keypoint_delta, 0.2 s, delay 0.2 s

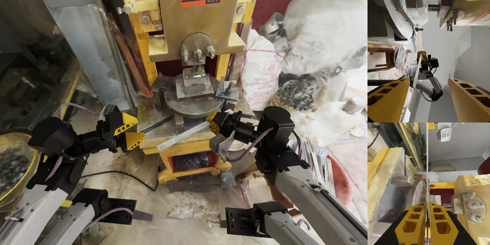R 67 404 282, -84 14 53, -8 -99 14, 3. L -149 359 227, 95 0 31, 0 -100 0, 70. Camera 1353, -4 82 56, 100 4 0

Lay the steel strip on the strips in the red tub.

R554493502523512524525522527 L499491501498493502499502505
